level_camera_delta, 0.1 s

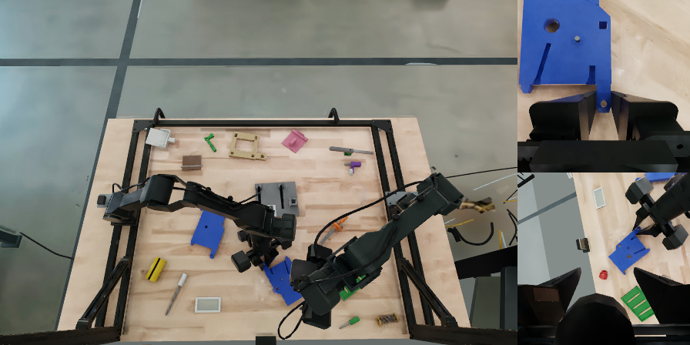R 124 830 52, -35 92 -19, 18 27 95, 80. L 26 1009 137, 10 84 -53, -86 -20 -47, 14. Camera 1027, 1 91 42, 100 -1 0

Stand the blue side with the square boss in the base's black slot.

R500500500 L500494500500500500486
